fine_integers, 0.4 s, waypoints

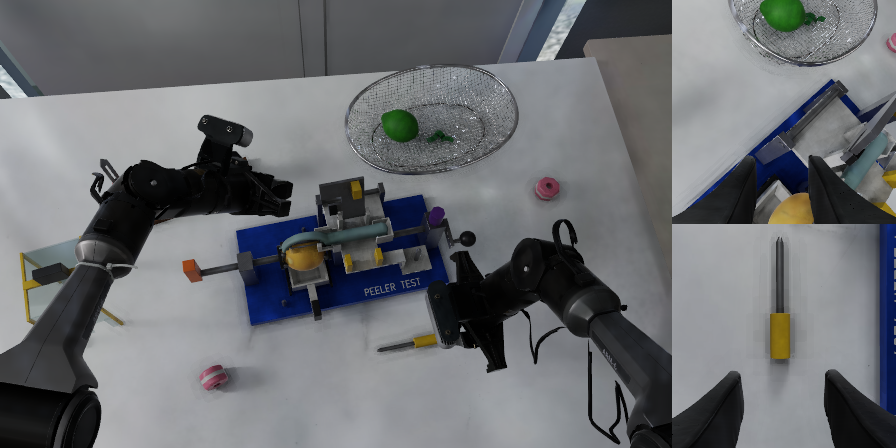R 274 -172 80, -4 34 -94, 99 14 1, 44. L 464 67 185, 38 -62 -68, -58 -74 35, 29. Camera 84 9 893, 41 -3 -91, -7 -100 0
27370,-17176,7965,-18732,-21686,-3401,4415,46352,6702,18454,23824,-6363,7717,2940

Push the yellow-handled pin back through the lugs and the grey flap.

27265,-17138,8034,-18735,-21777,-3368,4398,47778,7000,18254,22309,-12094,10396,2980
